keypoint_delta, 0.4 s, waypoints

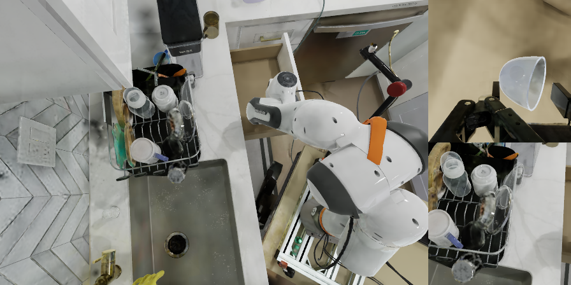R 251 977 358, 0 100 0, -84 0 -54, 63. Camera 1070, 0 98 21, 100 0 0

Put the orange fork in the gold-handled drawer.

R471350510494500511501499487
